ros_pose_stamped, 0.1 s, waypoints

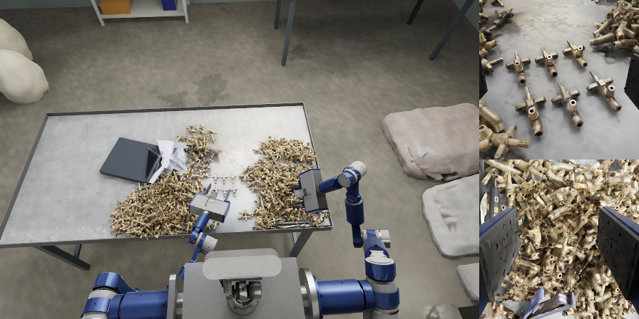R 411 -240 183, 23 38 -89, 96 6 28, 50. L 509 74 94, 85 -30 -44, -35 -94 -3, 86. Camera -92 12 1286, 54 -3 -84, -6 -100 0
right_pose: {position: {x: 0.4109, y: -0.2400, z: 0.1832}, orientation: {x: -0.648, y: -0.726, z: -0.227, w: 0.040}}
right_gripper: {position: 0.0498}
left_pose: {position: {x: 0.5090, y: 0.0742, z: 0.0937}, orientation: {x: 0.834, y: -0.158, z: 0.522, w: 0.082}}
left_gripper: {position: 0.0860}

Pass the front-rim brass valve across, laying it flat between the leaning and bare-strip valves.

finished: true
